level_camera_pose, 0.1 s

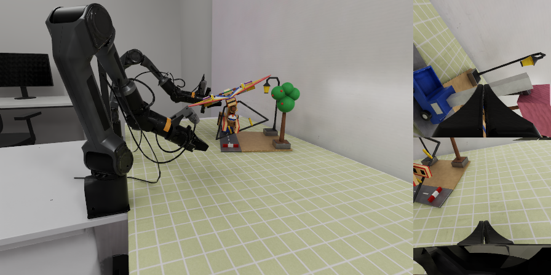R -8 234 693, 79 50 34, 32 13 -94, 0. L 64 165 1175, 97 20 12, 24 -87 -43, 0. Camera 319, 0 28 96, 100 -1 0
R498558423579550534532513406000 L516541544597520512524413457000

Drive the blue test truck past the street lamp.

R495560419577555533527519406000 L525546548599509508512409460000
